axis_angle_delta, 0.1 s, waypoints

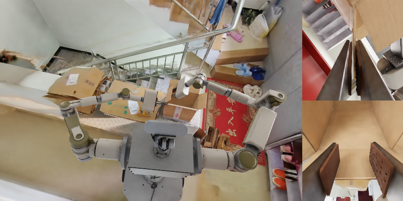R 492 -76 291, 6 46 -88, -99 14 1, 37. L 404 -33 293, 1 -98 -20, 83 -11 55, 3. Camera -161 49 1360, 48 2 -88, 9 -100 2

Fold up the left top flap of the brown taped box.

right position: 0.1 0.7 0.4; rotation: -0.54 0.62 -0.57 0.2; gripper: 3.7
left rotation: -0.25 -0.02 -0.97 0.6; gripper: 0.0
